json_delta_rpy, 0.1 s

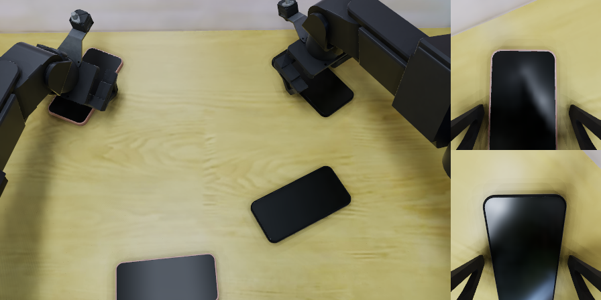R 606 -200 15, 7 3 -100, 50 -87 1, 99. L 638 195 14, 41 -23 -88, -50 -86 -1, 98. Camera 117 14 760, 43 -5 -90, -12 -99 0

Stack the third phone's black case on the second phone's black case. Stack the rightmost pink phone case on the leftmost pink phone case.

{"right": {"position": {"x": 0.1, "y": 0.1, "z": 1.9}, "grip": 1.00}, "left": {"position": {"x": 0.1, "y": -0.4, "z": 1.7}, "grip": 1.00}}
